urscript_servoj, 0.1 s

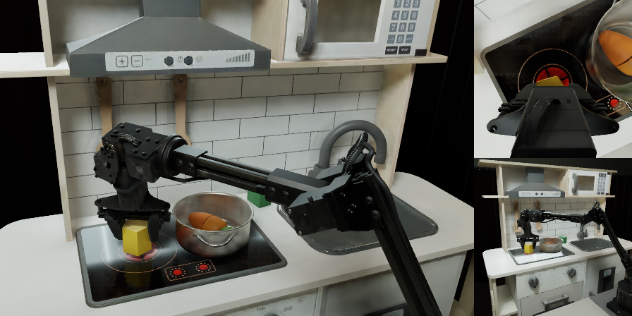R joints 36 32 -33 -18 84 66, 383 223 102, 27 -16 -95, -48 -88 1, 37. Camera -171 353 449, 82 -42 -39, -44 -90 4
servoj([0.6368, 0.5562, -0.5738, -0.3057, 1.4633, 1.1447])
rq_move(66)

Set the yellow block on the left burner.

servoj([0.6431, 0.5488, -0.5179, -0.3208, 1.3991, 1.1678])
rq_move(125)
